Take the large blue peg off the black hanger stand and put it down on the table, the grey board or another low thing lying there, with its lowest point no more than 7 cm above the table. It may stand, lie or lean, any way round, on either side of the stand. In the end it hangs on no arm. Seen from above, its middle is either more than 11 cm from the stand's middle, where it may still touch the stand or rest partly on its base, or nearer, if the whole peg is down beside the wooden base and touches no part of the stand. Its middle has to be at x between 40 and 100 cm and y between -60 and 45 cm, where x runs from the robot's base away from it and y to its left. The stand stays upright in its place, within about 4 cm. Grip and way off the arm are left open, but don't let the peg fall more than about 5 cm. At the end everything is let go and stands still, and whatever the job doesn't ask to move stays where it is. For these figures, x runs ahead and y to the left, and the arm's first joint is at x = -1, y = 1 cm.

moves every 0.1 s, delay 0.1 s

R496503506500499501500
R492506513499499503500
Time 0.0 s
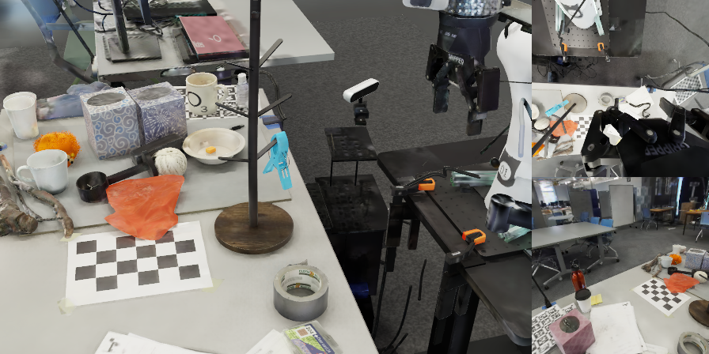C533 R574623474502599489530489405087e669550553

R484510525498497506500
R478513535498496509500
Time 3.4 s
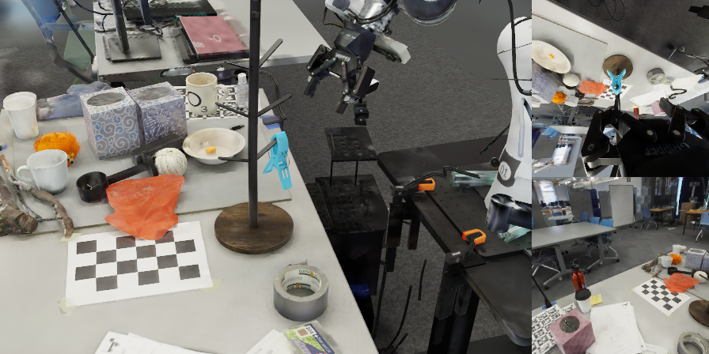C533 R528655551454581465559499419087e663553573

R477510517501498505500
R480508516501498504500
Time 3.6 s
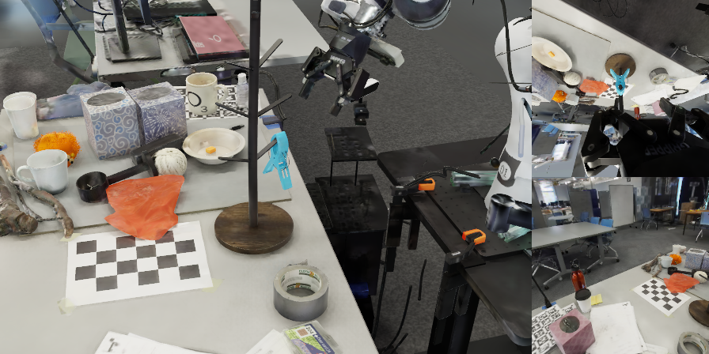C533 R526657553452580464560500420087e660553575

R483506514501498504500
R484505511501499503500
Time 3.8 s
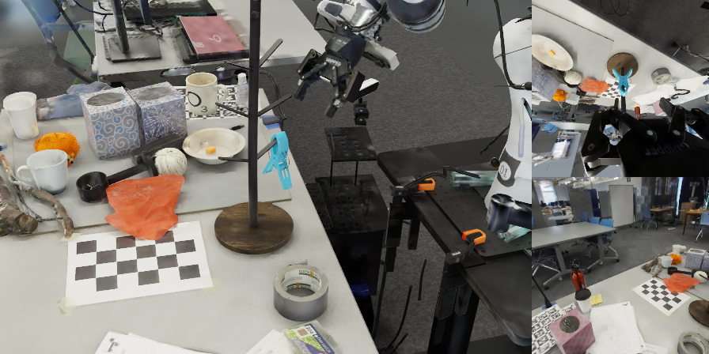C533 R524659555452580464561501421087e657553577

R485504508
R486505506
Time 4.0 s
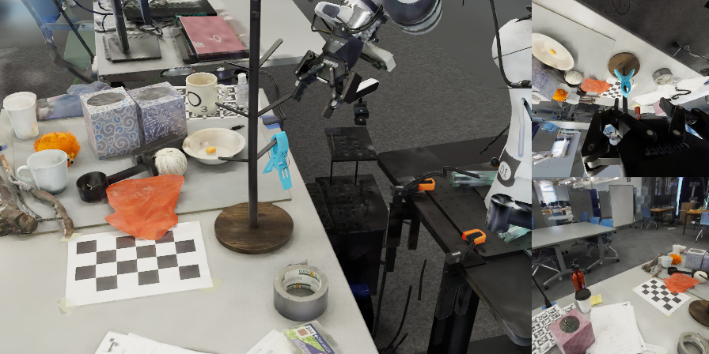C533 R523660555451579463561501421087e655554579

R487506506
R487505506
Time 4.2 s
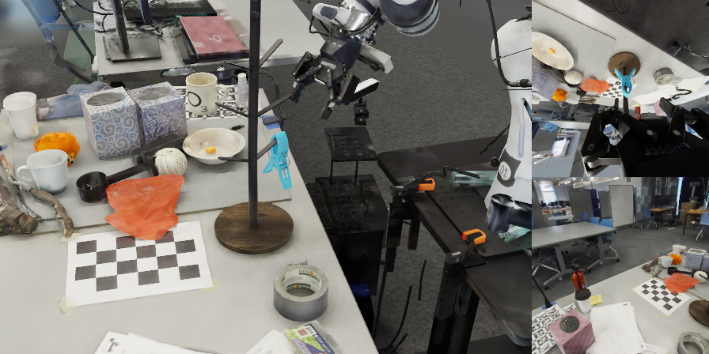C533 R522661555451579463561501421087e653554580

R489503506
R491501506
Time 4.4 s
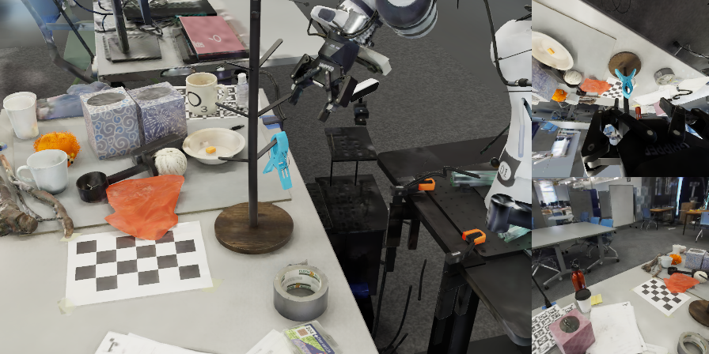C533 R521662555451579463561501421087e651554580

R492499506
R493498506
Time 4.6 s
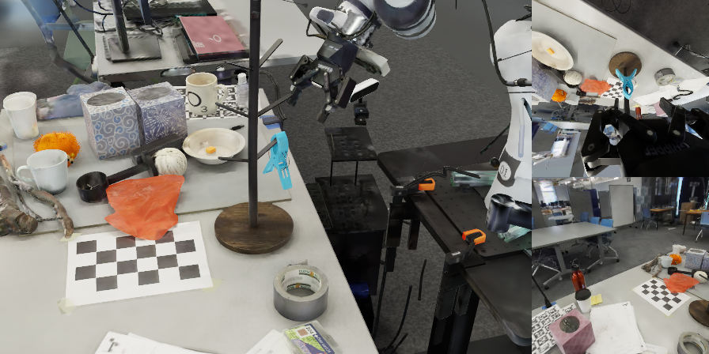C533 R521662555451579463561501421087e650553580

R493498506
R493498506
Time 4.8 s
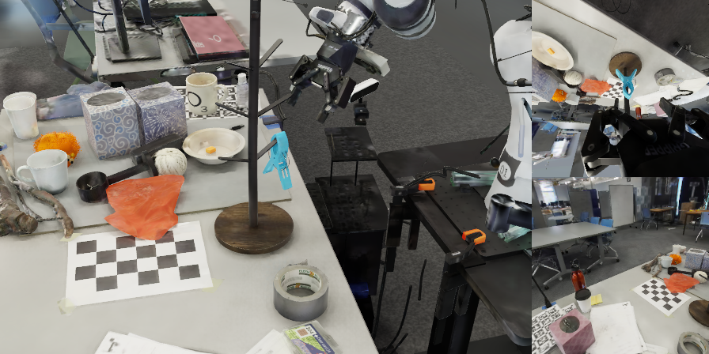C533 R520662556451579463561501421087e650553580

R494498505
R496499503
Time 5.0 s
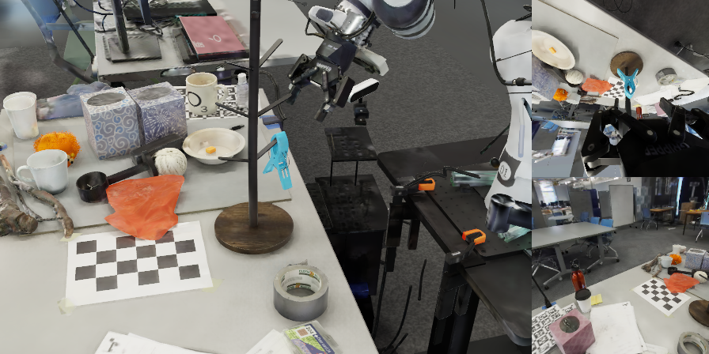C533 R519662556450579464561502421087e650553580

R498500501
hold
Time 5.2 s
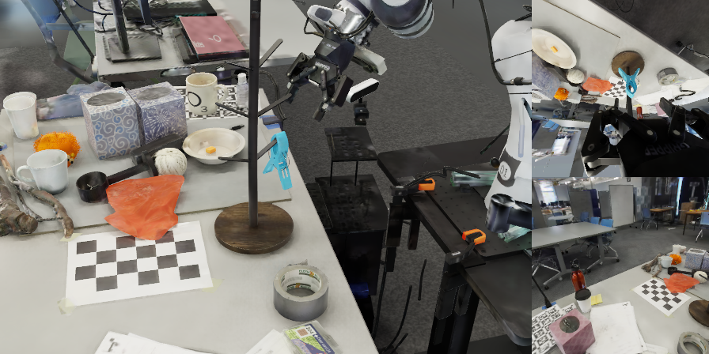C533 R519662557450579464561503421087e649553580

hold
hold
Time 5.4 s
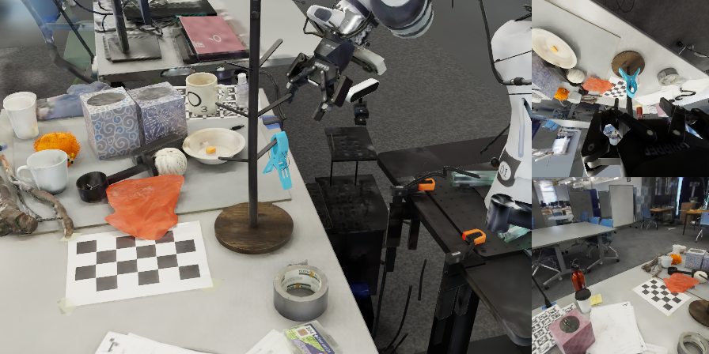C533 R519662557450579464561503421087e649553580

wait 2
R497504498
R493509497500501499500
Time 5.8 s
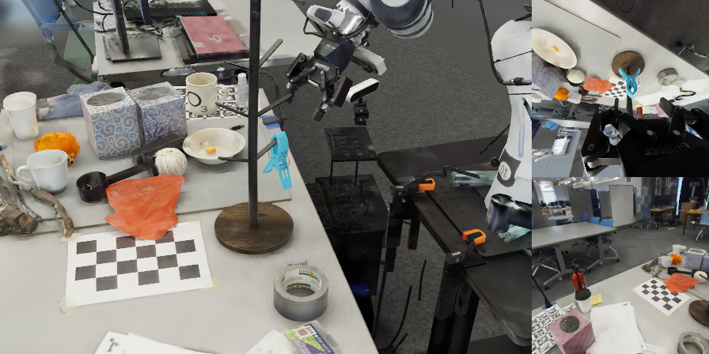C533 R519662557450579464561503421087e649553580

R486520492501503498500
R479529490502504497500
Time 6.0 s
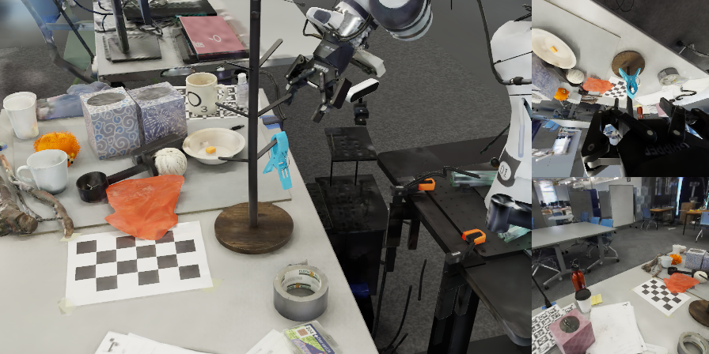C533 R518663556450579464561503421087e647553581

R476536487503503497500
R474538487503503497500
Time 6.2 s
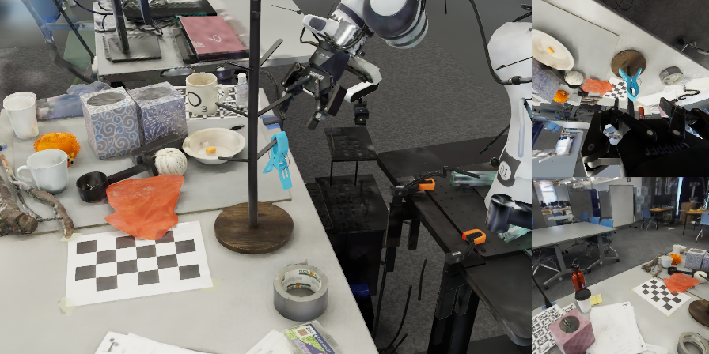C533 R515667554450579465559502419087e640553582

R478531491503502498500
R483523494
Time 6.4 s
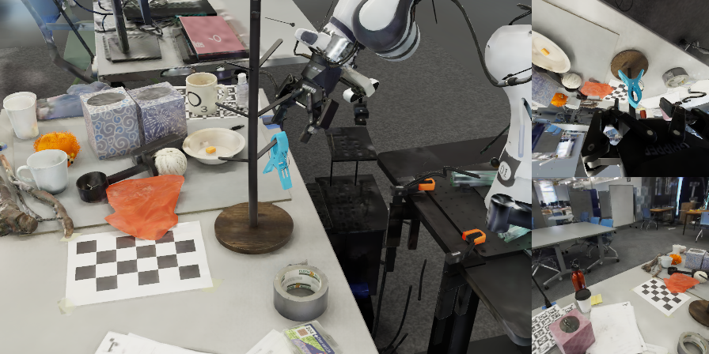C533 R512673552450580467558502418087e631554583

R490512498
R495505501
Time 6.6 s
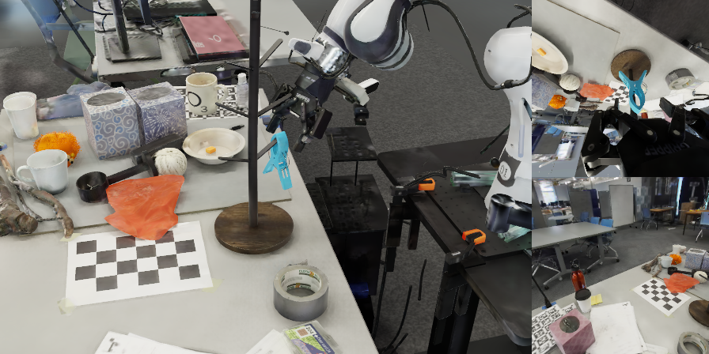C533 R509677551451581468557503418087e625554582

R498501501
hold
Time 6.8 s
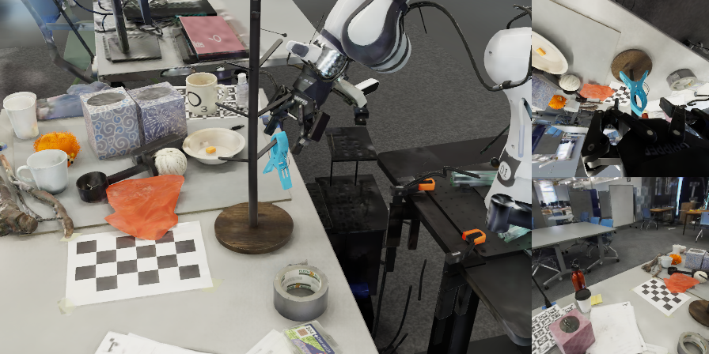C533 R508678551451581468557503418087e623554582

R499500500499500500460
R500500499499500500460
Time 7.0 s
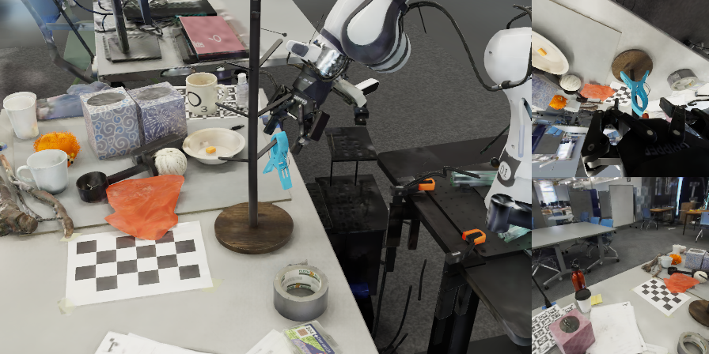C533 R508677551450581469557503418086e623554582

R500500499499499500460
R500500498499499500460
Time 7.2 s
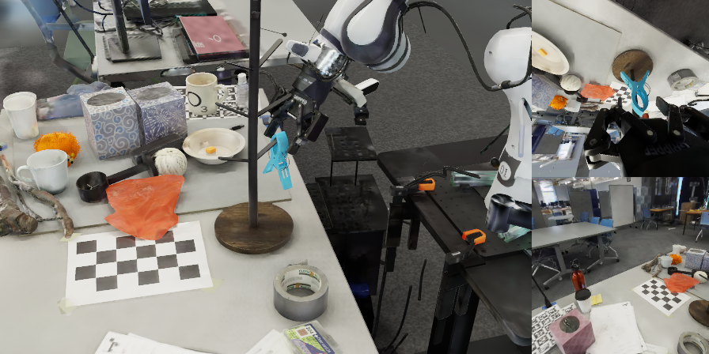C533 R508678552450581469557503418071e623554582

R500500498499499500460
R500500498499500500460
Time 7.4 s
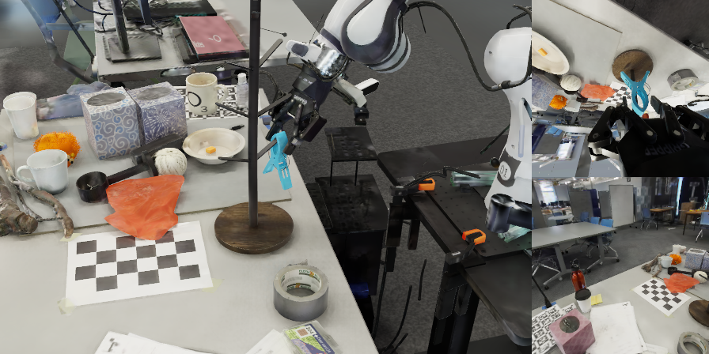C533 R508678552450581469557503418052e623554582

R500500498499500500460
R500500498499500500463
